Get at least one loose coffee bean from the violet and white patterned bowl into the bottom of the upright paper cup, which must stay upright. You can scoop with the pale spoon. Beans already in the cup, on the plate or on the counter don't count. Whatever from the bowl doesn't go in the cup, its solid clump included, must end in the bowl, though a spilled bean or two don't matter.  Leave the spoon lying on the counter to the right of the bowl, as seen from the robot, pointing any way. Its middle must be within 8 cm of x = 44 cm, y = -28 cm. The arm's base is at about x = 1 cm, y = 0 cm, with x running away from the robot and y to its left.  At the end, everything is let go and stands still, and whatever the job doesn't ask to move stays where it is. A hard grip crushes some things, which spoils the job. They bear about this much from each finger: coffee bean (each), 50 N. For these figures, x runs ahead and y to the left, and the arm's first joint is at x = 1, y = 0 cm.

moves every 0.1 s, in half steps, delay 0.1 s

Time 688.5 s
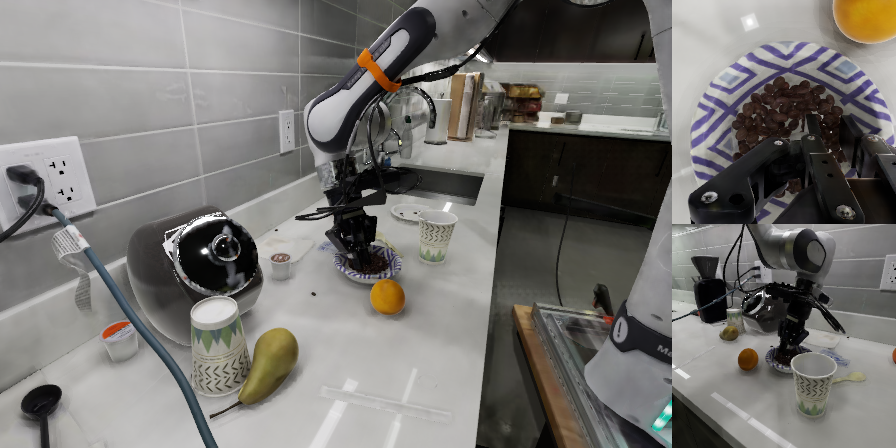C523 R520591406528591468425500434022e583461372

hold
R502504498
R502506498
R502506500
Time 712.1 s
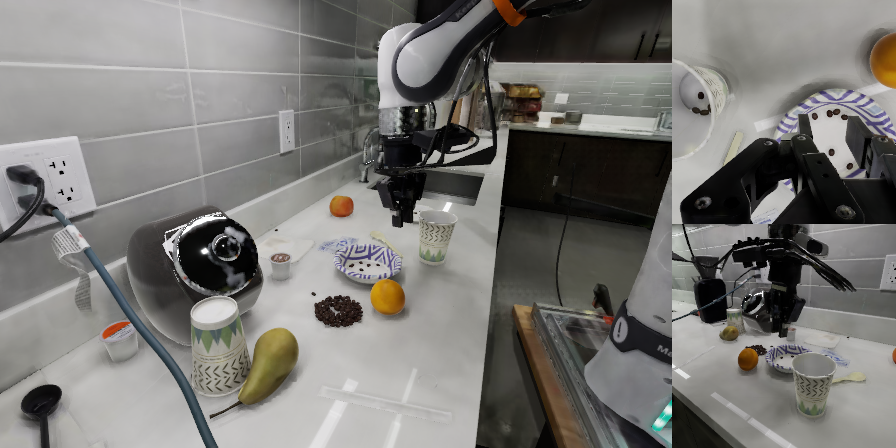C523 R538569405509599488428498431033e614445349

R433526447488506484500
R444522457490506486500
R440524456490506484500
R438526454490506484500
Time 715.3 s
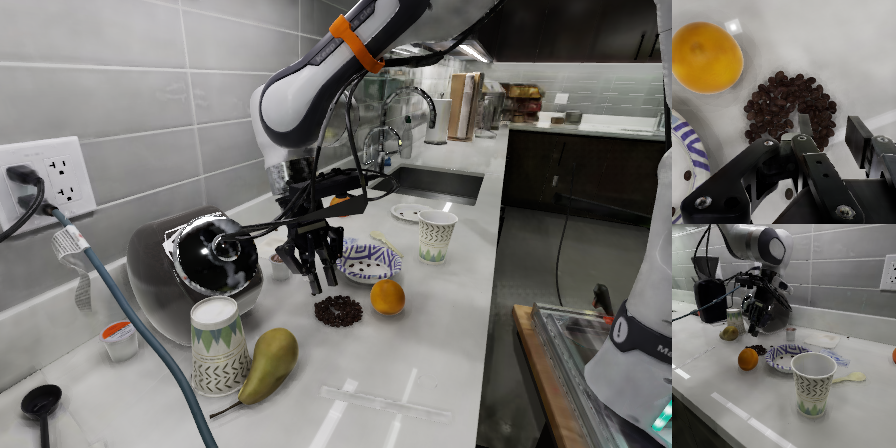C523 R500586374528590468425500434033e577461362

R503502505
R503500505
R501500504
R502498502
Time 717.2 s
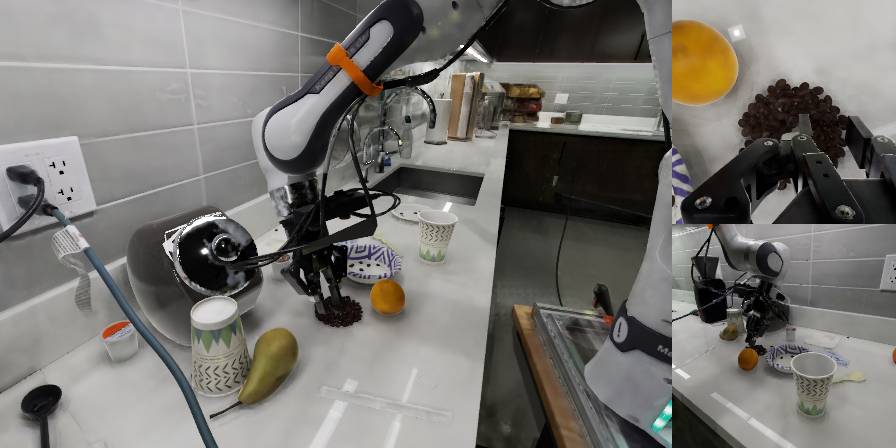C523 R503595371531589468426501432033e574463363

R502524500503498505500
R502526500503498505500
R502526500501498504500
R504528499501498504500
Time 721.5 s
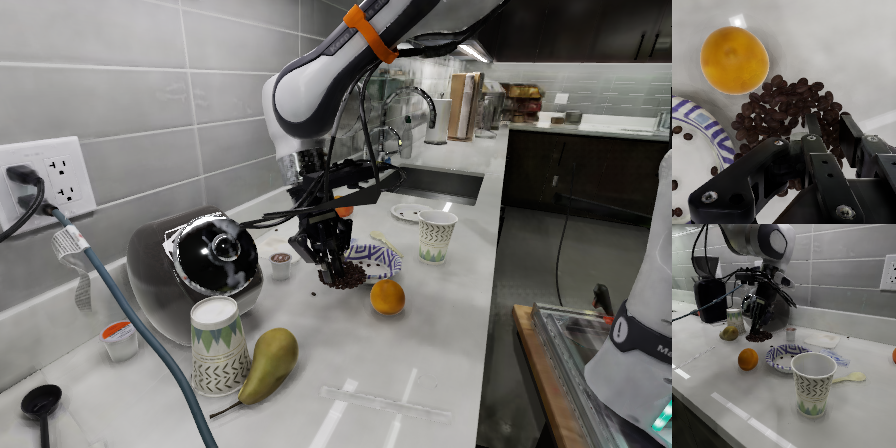C523 R506582381527591470426500433022e582458361

R547480578497504495490
R540480569498504498490
R542480571
R543478575498504498490
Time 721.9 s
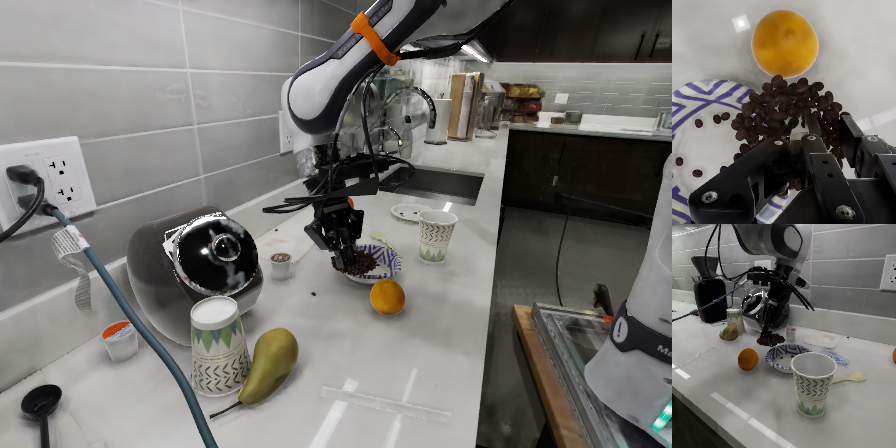C523 R512583392527591469424500435022e584458364

R538478567
R538490567496504497490
R535500564496504497490
R525522548
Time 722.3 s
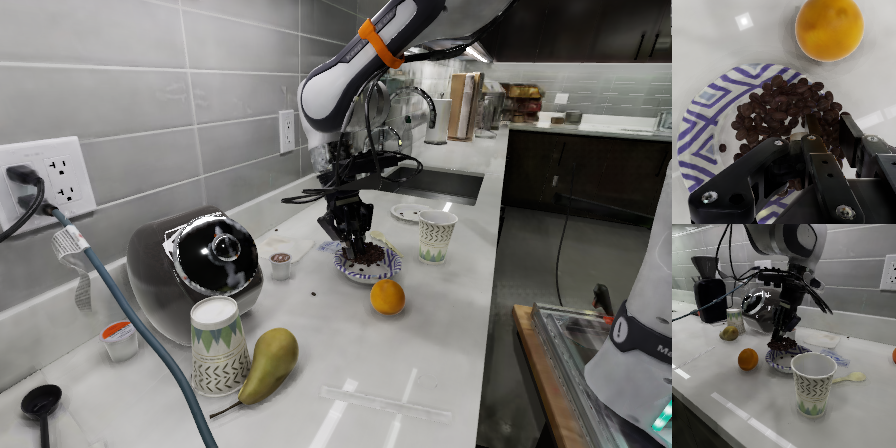C523 R517583402526591468423500437022e584458367

R515538533
R503536519
R495538509
R493532507
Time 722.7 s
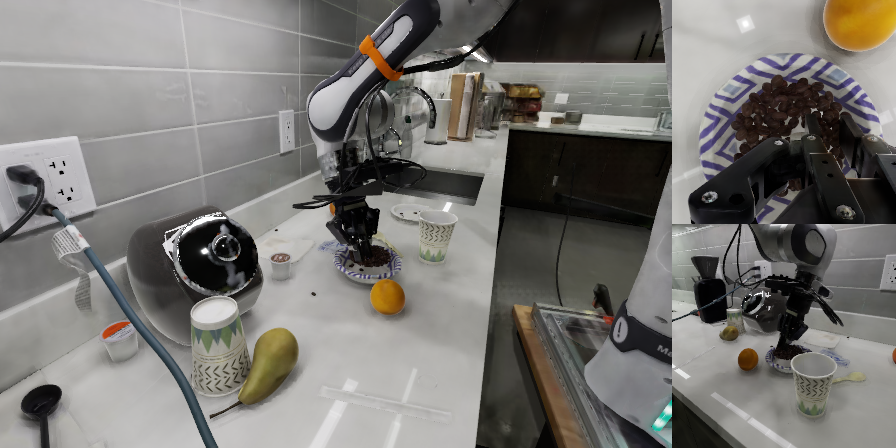C523 R520589405526591467422500437022e583460369

R493528509
R491522507
R491516507
R491514507
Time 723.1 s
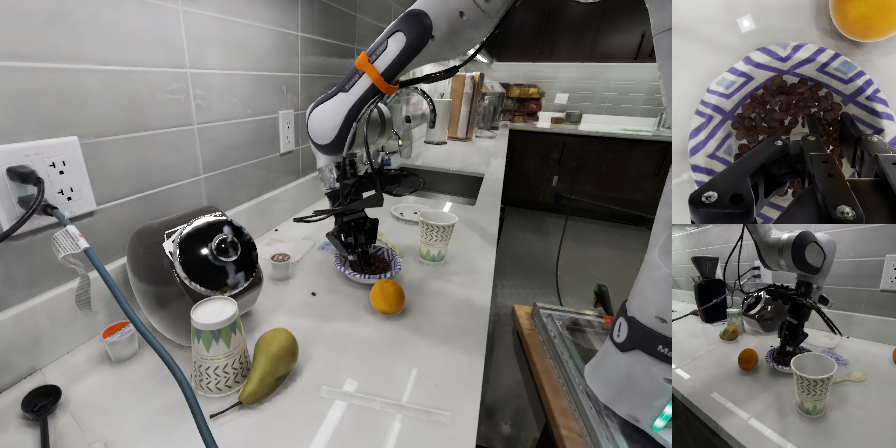C523 R520594405527591467422500437022e581462371

R491510507
R491510505
R491510505
R491506505
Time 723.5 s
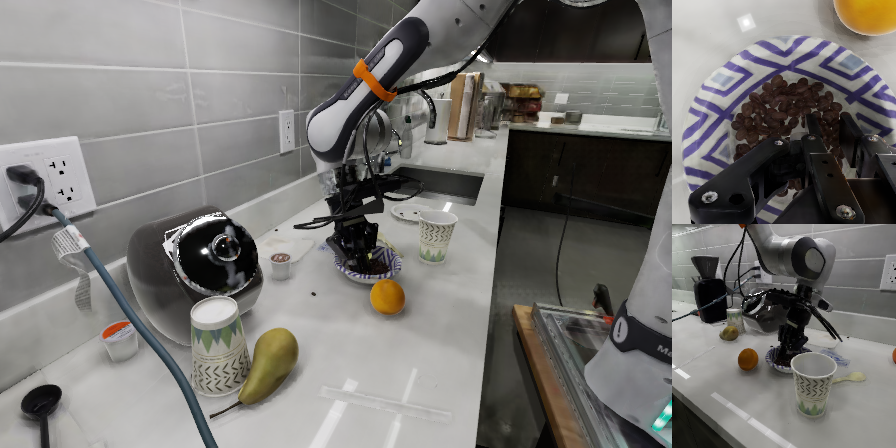C523 R520597405527591467422500437022e580463371

R491500505
R491500505
R491500505500500500514
R491500505500500500507
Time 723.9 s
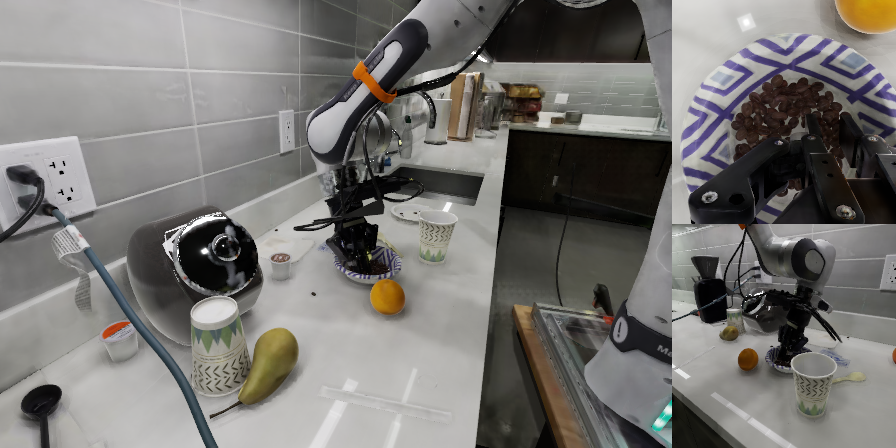C523 R520597405527591467422500437022e580463372

R491500505500500500507
R491498505
R491496505
R493496503
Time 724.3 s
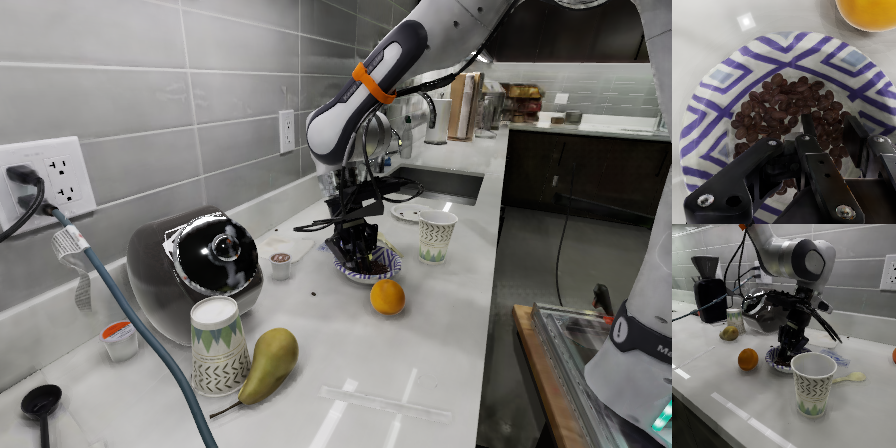C523 R520598406527591467422500437029e579463372

R496496501
hold
hold
R502498498
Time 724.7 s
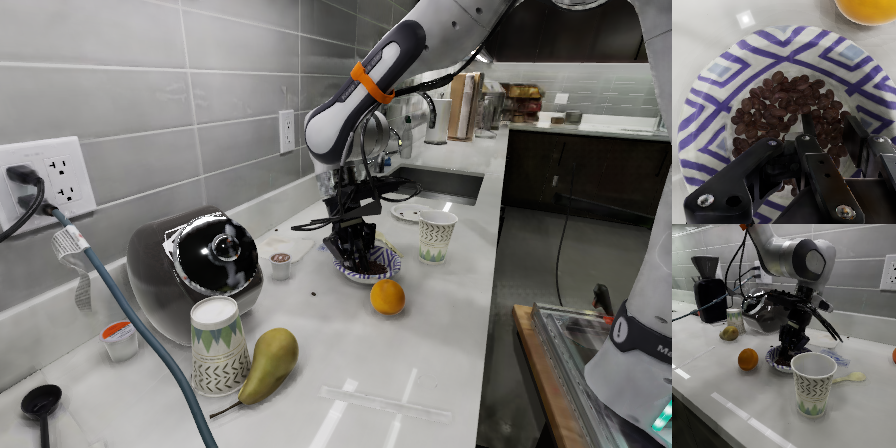C523 R519597406526591468422500437029e579464372

R504498499
R504498499
hold
hold
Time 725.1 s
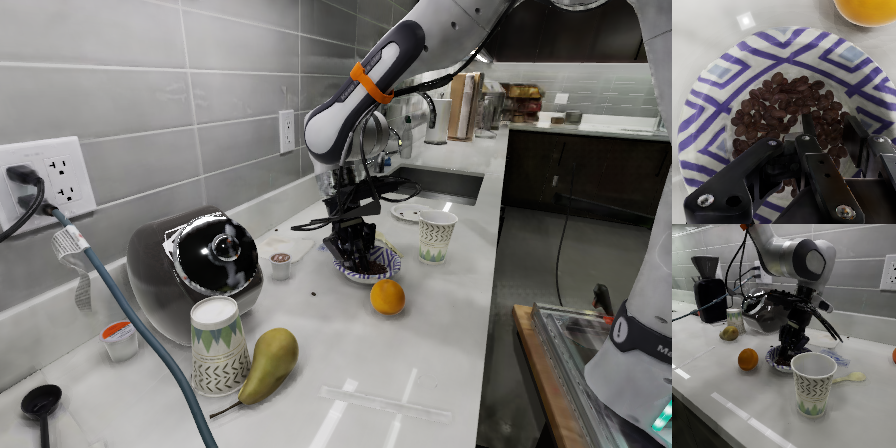C523 R519597406527591467422500437029e579464372

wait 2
R499488504
R497478506
R493458507504500503500
R493442507505500505500
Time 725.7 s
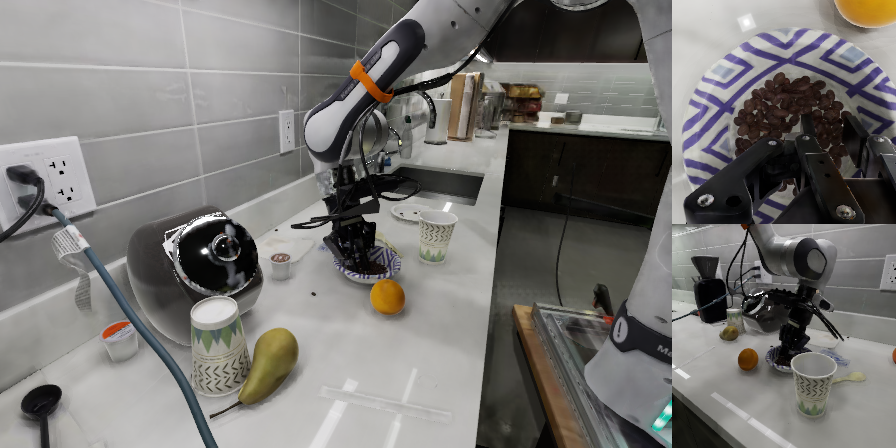C523 R519596407527591467422500437029e580463372

R495414503514502512540
R500392500522502517540
R507378495527502522540
R512376488531502525540
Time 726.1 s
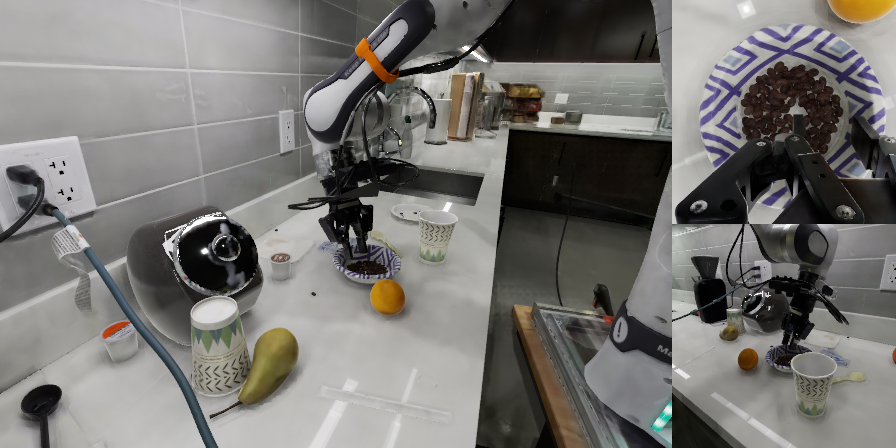C523 R516584410522594473423500437049e585458368

R515402482527502522539
R517428478524502518530
R516462478516502513521
R513488482511502508513
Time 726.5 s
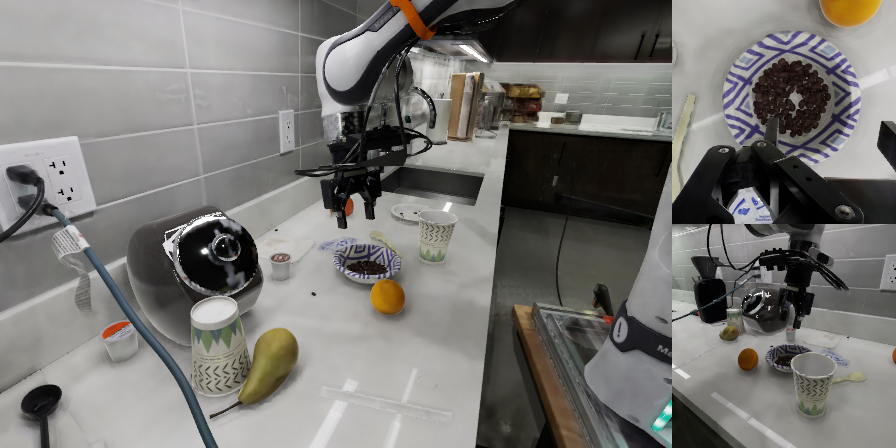C523 R517570410514598484423500436084e595451360

R510502485505502507500
R506506489503502505500
R503506490503502505500
R501504492503502505500
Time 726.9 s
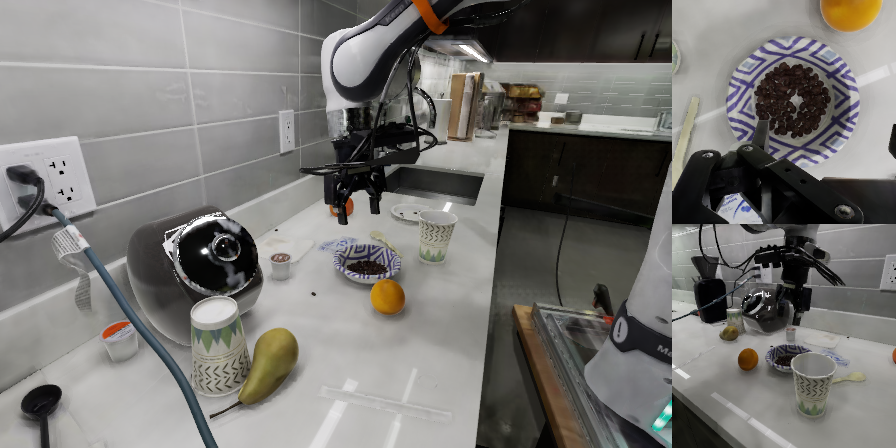C523 R518570409513598485423501436088e598450358

R503500492
R503498492
R503496496
R502496498
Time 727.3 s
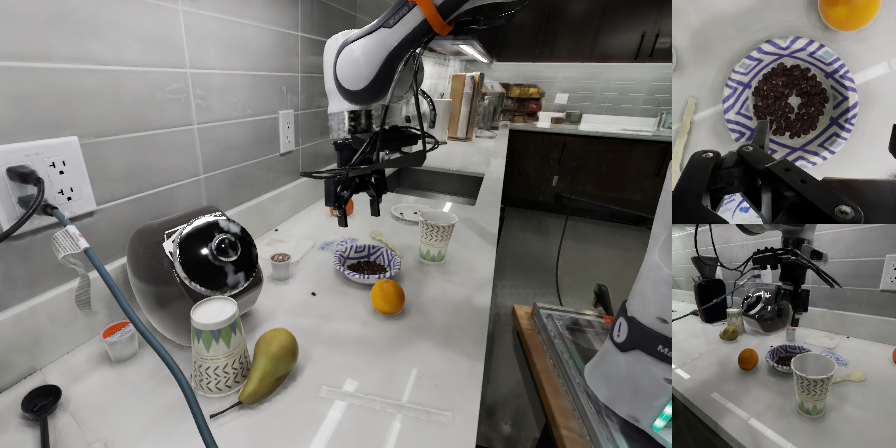C523 R518570408512598486422500437088e599449358

hold
hold
hold
hold
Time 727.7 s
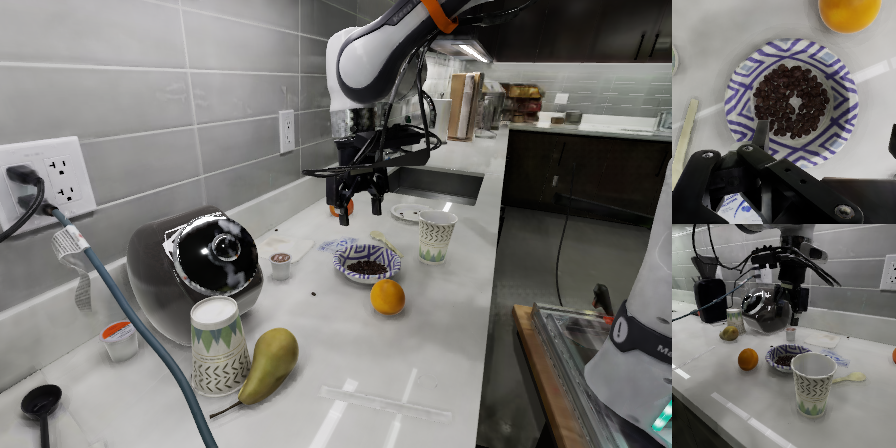C523 R518570408511598486422500437088e599449357

hold
hold
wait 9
R498498502
R498498502
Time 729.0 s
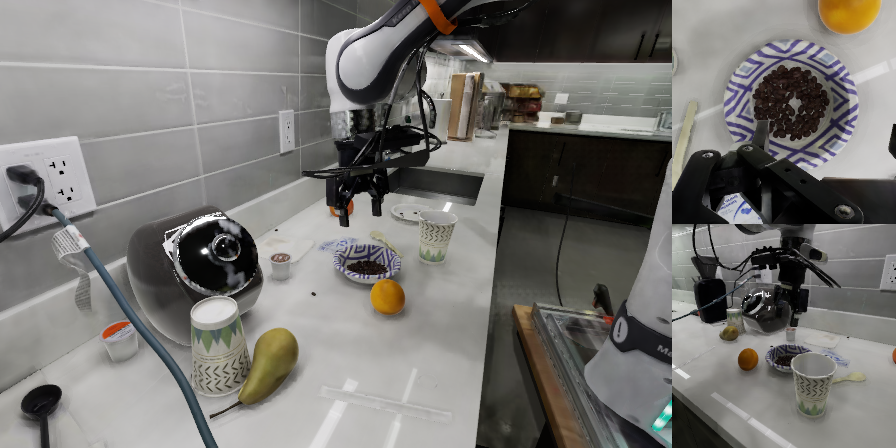C523 R518570407511598486422500437088e599449357

R498498502
R498498502
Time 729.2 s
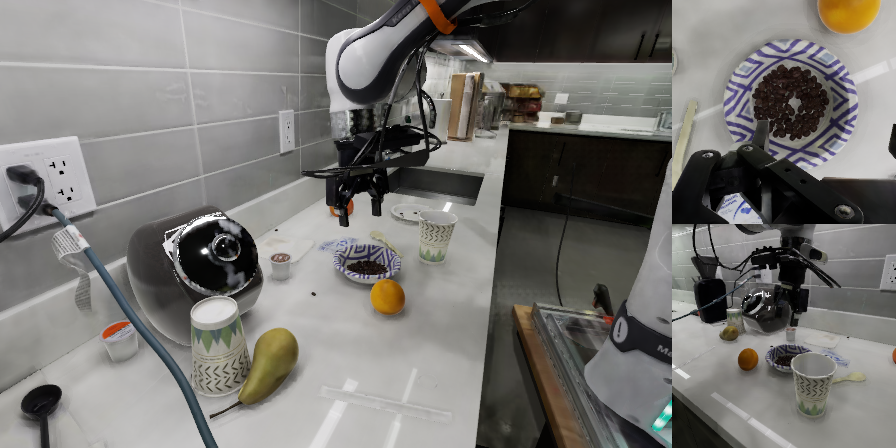C523 R518570407511598486422500437088e599449357

done
